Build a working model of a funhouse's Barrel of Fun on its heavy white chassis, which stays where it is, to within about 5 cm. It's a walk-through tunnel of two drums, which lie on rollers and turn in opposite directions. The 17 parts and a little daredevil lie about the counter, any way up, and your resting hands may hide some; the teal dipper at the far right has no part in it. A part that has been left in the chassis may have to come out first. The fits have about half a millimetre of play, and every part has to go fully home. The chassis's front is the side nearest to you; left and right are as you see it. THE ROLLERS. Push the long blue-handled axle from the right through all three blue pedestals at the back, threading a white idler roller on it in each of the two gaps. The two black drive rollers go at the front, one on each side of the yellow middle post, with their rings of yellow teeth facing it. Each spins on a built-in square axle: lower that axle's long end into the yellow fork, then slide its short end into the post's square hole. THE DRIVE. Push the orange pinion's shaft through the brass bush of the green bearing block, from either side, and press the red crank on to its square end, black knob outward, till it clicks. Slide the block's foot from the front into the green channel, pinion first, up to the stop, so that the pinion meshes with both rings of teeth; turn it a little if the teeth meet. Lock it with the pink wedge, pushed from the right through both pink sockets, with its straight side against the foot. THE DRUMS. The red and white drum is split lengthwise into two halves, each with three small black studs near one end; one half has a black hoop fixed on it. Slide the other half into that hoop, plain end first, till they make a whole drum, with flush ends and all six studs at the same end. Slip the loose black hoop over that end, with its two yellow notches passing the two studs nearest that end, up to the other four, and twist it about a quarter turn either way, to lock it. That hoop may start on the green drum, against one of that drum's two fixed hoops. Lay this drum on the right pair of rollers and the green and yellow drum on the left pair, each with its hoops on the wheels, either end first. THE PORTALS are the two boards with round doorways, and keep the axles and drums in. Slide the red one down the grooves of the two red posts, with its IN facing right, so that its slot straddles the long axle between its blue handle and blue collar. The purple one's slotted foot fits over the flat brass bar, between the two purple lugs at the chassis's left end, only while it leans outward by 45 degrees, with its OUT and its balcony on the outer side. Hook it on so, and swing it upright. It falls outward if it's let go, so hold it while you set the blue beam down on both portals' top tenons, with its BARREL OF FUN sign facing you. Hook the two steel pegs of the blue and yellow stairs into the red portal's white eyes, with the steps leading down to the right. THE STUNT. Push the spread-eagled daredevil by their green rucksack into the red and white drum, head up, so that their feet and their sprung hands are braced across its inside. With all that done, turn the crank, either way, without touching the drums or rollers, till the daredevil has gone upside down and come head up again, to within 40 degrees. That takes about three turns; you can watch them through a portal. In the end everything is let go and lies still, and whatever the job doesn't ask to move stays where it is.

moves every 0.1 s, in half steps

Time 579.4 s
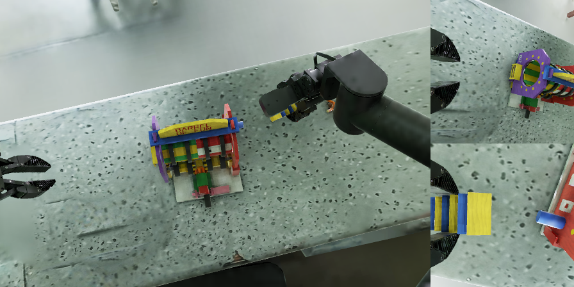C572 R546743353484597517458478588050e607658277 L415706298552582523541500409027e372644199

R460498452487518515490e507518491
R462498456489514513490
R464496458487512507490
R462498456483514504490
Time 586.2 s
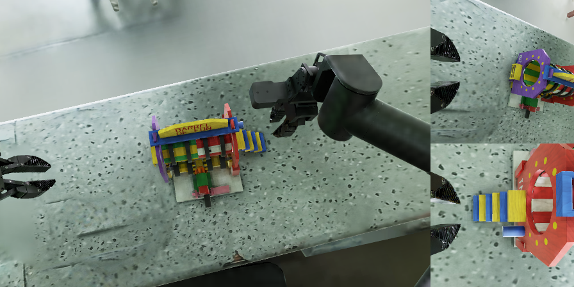C572 R540739337479598496484501599026e606659278 L415706298552582523541500409027e372644199

R565498530501508490500
R563498530501506490500
R565496530501504492500
R565496530503506492500
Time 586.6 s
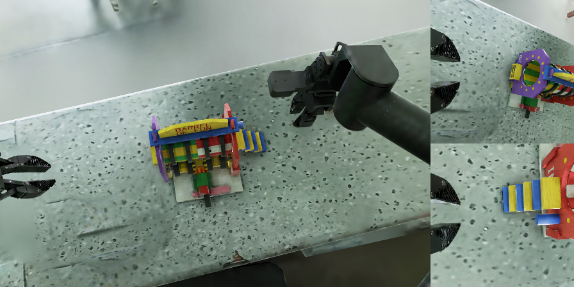C572 R553738343485599497487501599025e608657277 L415706298552582523541500409027e372644199

R565496530503508492500
R567496531501506490500
R565496530501506490500
R563496530503506492500
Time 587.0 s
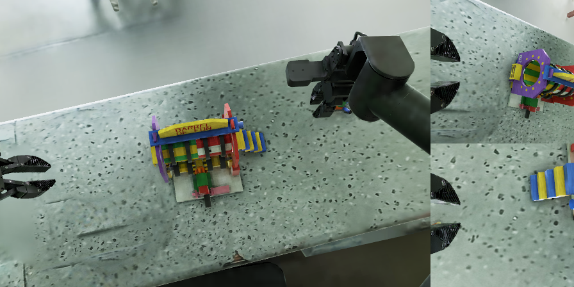C572 R566738349491600499491501600025e609656277 L415706298552582523541500409027e372644199

R565498530503506492500
R562498526501506492500
R539498516
R529496515500502496500
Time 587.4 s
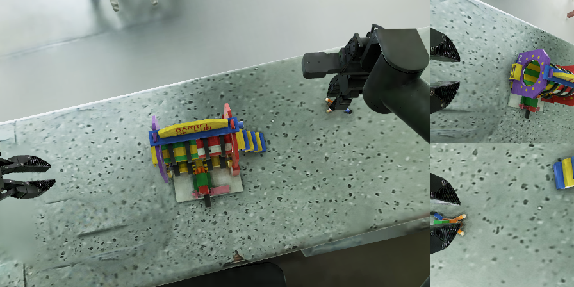C572 R576738354496600499495500600025e609655277 L415706298552582523541500409027e372644199

R529498515
R529498515500502496500
R525498512
R515498510500502498500
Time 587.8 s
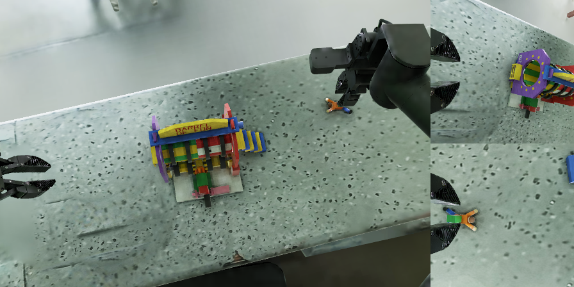C572 R581737356498600500496500600025e608655277 L415706298552582523541500409027e372644199

R515498508e498508500
R513498507500500498500
R511502507502502498500
R512500505
